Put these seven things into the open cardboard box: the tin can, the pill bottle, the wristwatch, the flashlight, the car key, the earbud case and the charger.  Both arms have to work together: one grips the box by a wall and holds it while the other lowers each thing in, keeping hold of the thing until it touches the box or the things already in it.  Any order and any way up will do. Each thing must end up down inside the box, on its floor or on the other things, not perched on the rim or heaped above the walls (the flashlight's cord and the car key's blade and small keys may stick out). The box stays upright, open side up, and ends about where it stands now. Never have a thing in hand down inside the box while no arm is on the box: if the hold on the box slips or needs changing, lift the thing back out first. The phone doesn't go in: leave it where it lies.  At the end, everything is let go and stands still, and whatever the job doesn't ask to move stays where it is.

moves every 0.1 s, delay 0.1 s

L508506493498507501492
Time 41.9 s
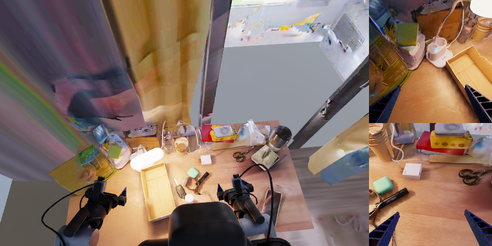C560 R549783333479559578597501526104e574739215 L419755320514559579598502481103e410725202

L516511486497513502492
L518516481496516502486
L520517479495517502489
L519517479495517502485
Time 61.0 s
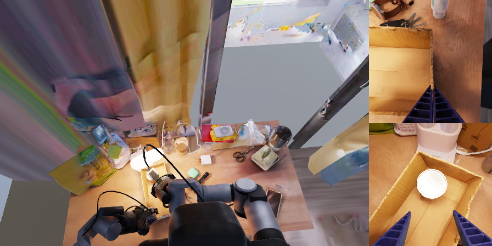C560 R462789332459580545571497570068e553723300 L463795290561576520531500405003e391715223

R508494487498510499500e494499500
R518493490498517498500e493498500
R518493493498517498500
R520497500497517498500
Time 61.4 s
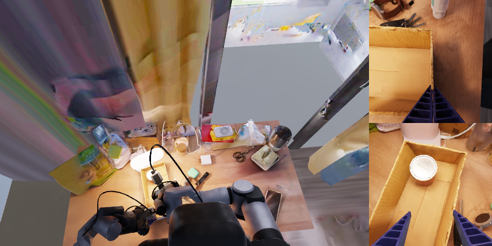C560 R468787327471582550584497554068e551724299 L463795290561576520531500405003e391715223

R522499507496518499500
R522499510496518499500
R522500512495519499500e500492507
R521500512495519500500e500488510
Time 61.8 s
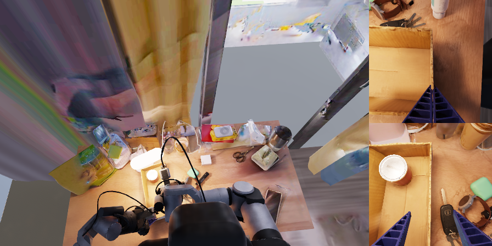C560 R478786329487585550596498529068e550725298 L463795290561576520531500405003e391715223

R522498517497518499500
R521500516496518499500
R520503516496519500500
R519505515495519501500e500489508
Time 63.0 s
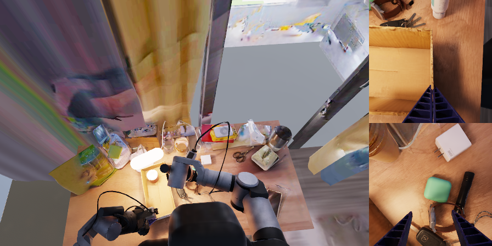C560 R501793345516593532590500456064e551716305 L463795290561576520531500405003e391715223

R505503505498506501500
R504503504499505501500
R505504504499506501500e501493504
R505504504499506501500e501492505
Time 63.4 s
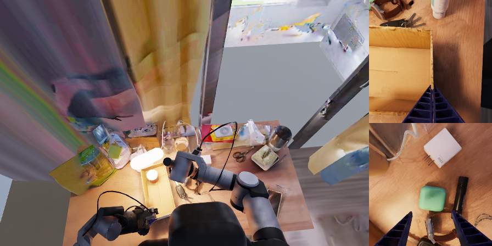C560 R504795347518594528585500447064e551716305 L463795290561576520531500405003e391715223

R506502507500505500500
R505503504499505501500
R504502504499505501500
R504502504499505501500
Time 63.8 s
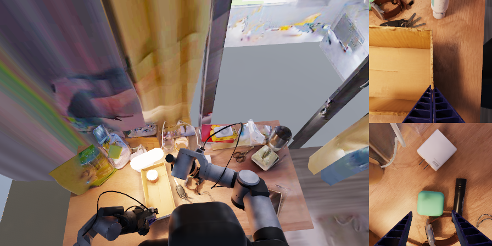C560 R506796349519595526580500441064e551714306 L463795290561576520531500405003e391715223

R502502502
hold
Re499496502
Re499496502
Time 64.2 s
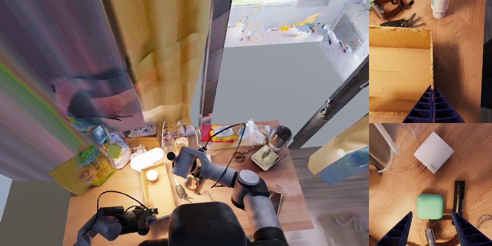C560 R507796350519595524578500438064e552714306 L463795290561576520531500405003e391715223

R501499502
hold
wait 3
R499506501500504500500
R499511502500508500500
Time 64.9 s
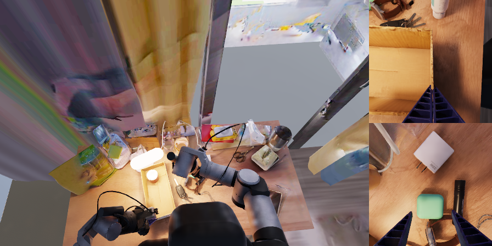C560 R507797350519595524578500437064e551713306 L463795290561576520531500405003e391715223

R498517501500507500500
R499520501500505500500
R500520499
R501518498
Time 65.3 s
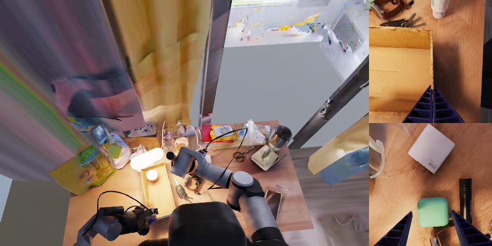C560 R507803351521595522572501430064e547715305 L463795290561576520531500405003e391715223

R500511498500500499460
R500504498500500499460
R499501499500500500460
R499501499500500500460
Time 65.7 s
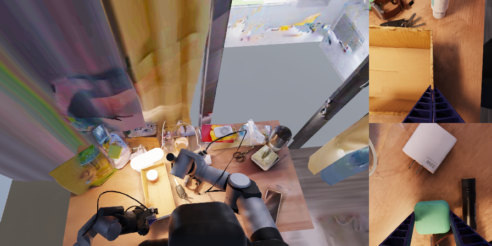C560 R507807351522595522571500430054e545716304 L463795290561576520531500405003e391715223

R499501499500500500460
R499490499
R499479499
R498469501e512484513
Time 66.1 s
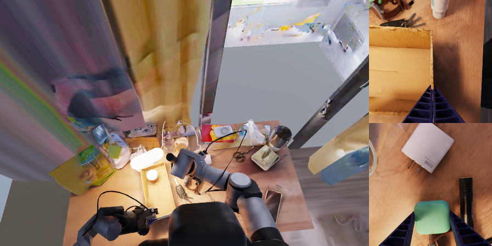C560 R508804350522595522571500430054e546715304 L463795290561576520531500405003e391715223

R498466500e511481513
R499479502
R498494500
hold
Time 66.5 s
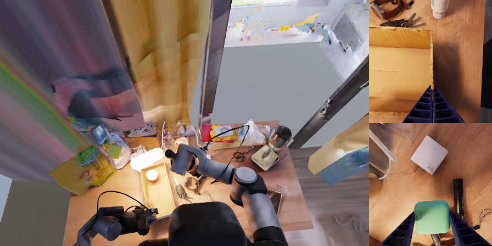C560 R507794351522595522571500430054e549710308 L463795290561576520531500405003e391715223

hold
R494497493500493500507
R489494487500486500500
R485493483500482500500
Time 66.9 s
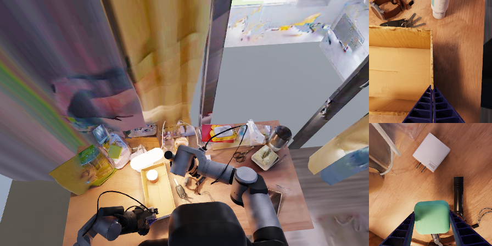C560 R505793349520595524576500435054e550710308 L463795290561576520531500405003e391715223

R484493483500481500500
R482492483500481500500
R483490483501481500500
R482490482501481500500
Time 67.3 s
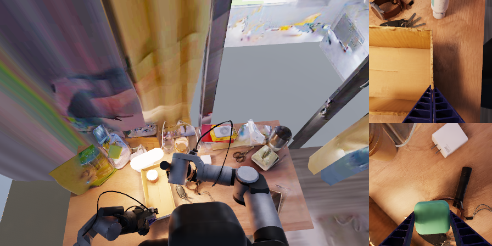C560 R498790342513595528590500457054e551709309 L463795290561576520531500405003e391715223

R482491483501481500500e498490504
R482491483501481500500e497489504
R482492484501480500500
R482495482500480500500
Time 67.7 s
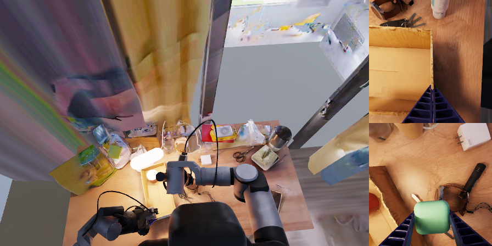C560 R491787335505595532599500484054e550706310 L463795290561576520531500405003e391715223

R481496482500481500500
R480497481501481500500
R480498482501481500500
R480499484501481501500
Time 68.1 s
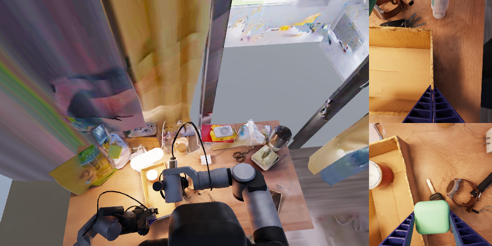C560 R483785329496594533599500512054e548705310 L463795290561576520531500405003e391715223

R480499485501481501500
R480500487501480500500
R480500488501481501500
R481501492501482501500
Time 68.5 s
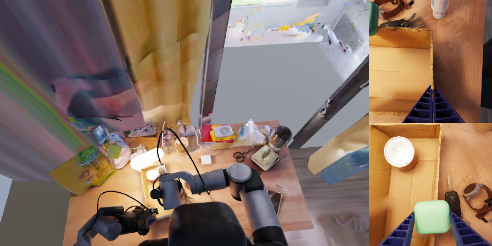C560 R475785323486594531592500540054e546704310 L463795290561576520531500405003e391715223

R481502494502481501500
R483504497502481502500
R484506500502482502500
R486508503503483502500e498496501
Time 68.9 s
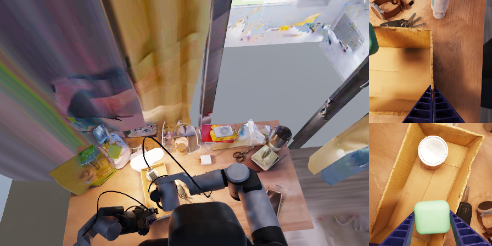C560 R467786321475593528577501564054e544704310 L463795290561576520531500405003e391715223

R487510504503482502500e499497501
R488512504502481502500
R489513505502483502500
R489515505502483502500
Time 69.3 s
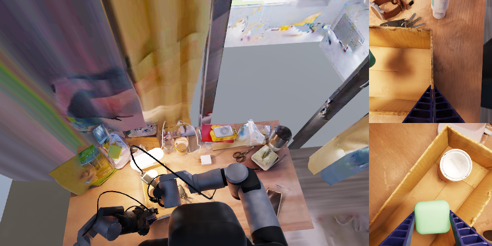C560 R461790323465591523556500583054e544703310 L463795290561576520531500405003e391715223

R488517503501482503500
R489519502501484503500
R490521502501485502500
R493521501500491501500
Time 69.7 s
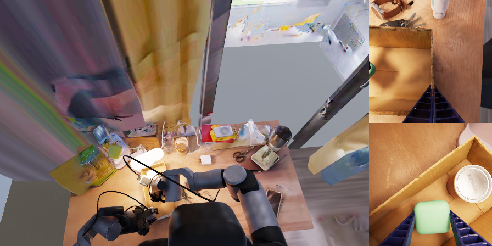C560 R456797324456589515532500595054e544706309 L463795290561576520531500405003e391715223

R498520502500497501500
R500518500
R500517499
R500511499
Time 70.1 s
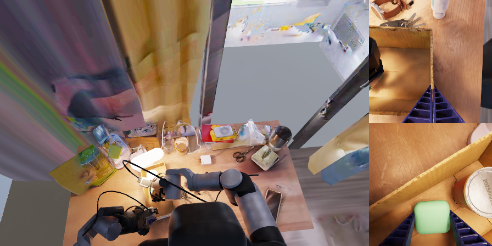C560 R455804325454588513526500596054e542710306 L463795290561576520531500405003e391715223

R501507498
R502505498500500499514
R502504498500500499512
R500502498500500499507
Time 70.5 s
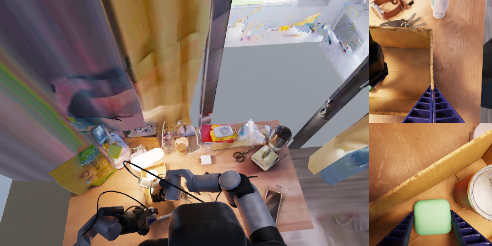C560 R455807325454588513526500596062e541711305 L463795290561576520531500405003e391715223

hold
hold
hold
R500492499
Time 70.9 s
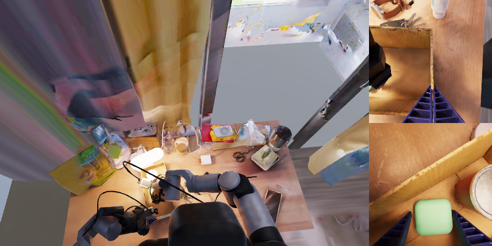C560 R455807325455588513527500596066e541711305 L463795290561576520531500405003e391715223

R501485499
R504481499
R507481497500500502500
R504488498
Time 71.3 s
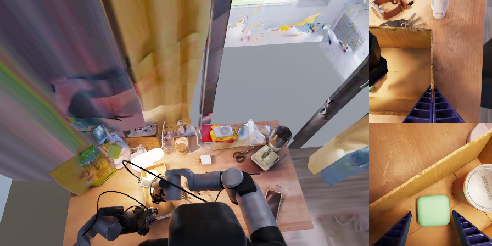C560 R457802324455588513527500596066e543708307 L463795290561576520531500405003e391715223

R500496499
hold
hold
R508490495
R516481491501499502500
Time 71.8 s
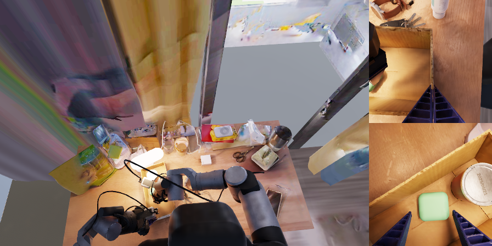C560 R458799323454588513527500596066e547707309 L463795290561576520531500405003e391715223

R527473484501499503500
R534468479501499503500
R534475479500499503500
R531485481500499503500
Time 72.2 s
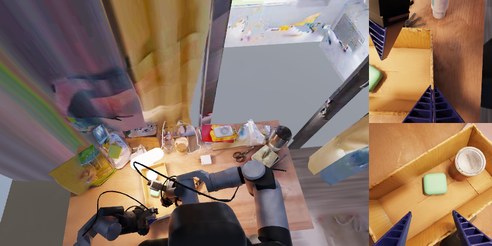C560 R470789318451586515527499596066e561702312 L463795290561576520531500405003e391715223

R531490484
R520494489500499501500
R521497490500500502500
R530498489
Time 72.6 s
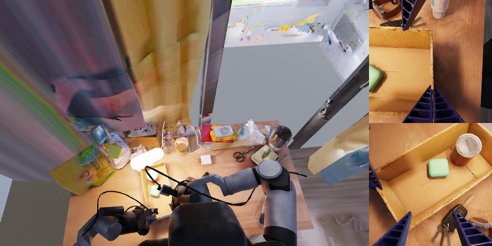C560 R480784313449585515527499596066e574700311 L463795290561576520531500405003e391715223

R535499485499500502500
R521499489
R523499489499500501494
R528497489500500502494
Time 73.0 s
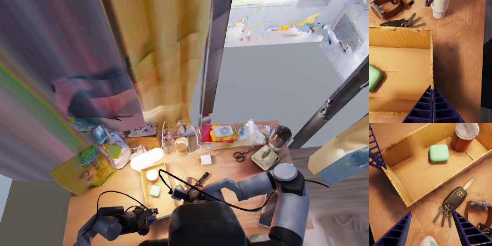C560 R491784308447583515527500596065e586699307 L463795290561576520531500405003e391715223

R530499487
R522499488500501501500
R518498492e521500487
R516499492499500501500
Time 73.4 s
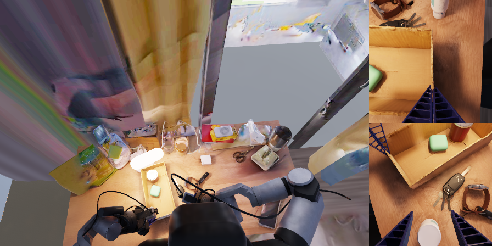C560 R501783304445582516528499596061e597697302 L463795290561576520531500405003e391715223

R512498495
R510499496
R509500496
R508500496500500501500
